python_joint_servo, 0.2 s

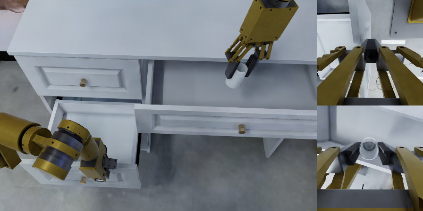R joints 17 82 34 -19 67 116 11, 513 -203 37, -2 13 -99, 27 -95 -13, 37. L joints 20 82 -11 -109 -68 107 -20, 314 166 -245, 11 0 -99, -99 0 -11, 0. Camera 9 -16 649, 54 3 -84, 5 -100 0
right.servo_j([0.301, 1.424, 0.596, -0.339, 1.161, 2.029, 0.199])
right.gripper.move(0.037)
left.servo_j([0.346, 1.427, -0.188, -1.896, -1.183, 1.861, -0.351])
left.gripper.move(0.000)

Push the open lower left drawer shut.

right.servo_j([0.177, 1.354, 0.524, -0.575, 1.192, 2.009, 0.317])
right.gripper.move(0.000)
left.servo_j([0.356, 1.416, -0.202, -1.845, -1.165, 1.851, -0.293])
